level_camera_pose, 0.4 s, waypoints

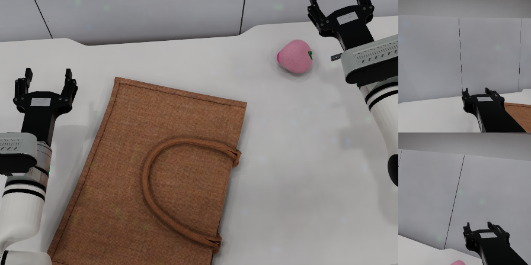R 226 594 535, -24 3 97, 94 -24 24, 62. L -257 661 416, -1 11 99, 100 4 1, 62. Camera 785, 0 90 43, 100 0 0
R556649384476503597594476524062 L436665354499511599600504501062

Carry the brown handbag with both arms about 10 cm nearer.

R553651376471512595591473532062 L436665351506514599599515492008
